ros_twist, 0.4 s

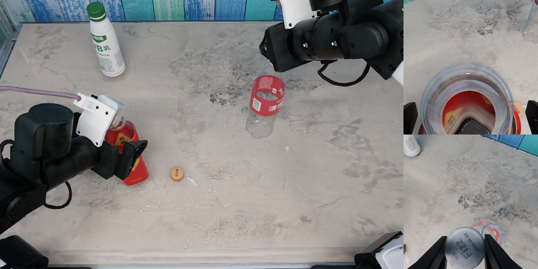R 330 -122 301, 66 32 -68, 44 -90 0, 29. L 245 149 159, 72 -47 -51, -55 -83 0, 90. Camera -114 0 700, 55 0 -83, 0 -100 0

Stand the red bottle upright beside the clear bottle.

right_twist: {linear: {x: 0.016, y: -0.031, z: -0.012}, angular: {x: -0.03, y: 0.02, z: -0.04}}
right_gripper: {position: 0.017}
left_twist: {linear: {x: 0.000, y: 0.000, z: 0.000}, angular: {x: 0.00, y: 0.00, z: 0.00}}
left_gripper: {position: 0.091}
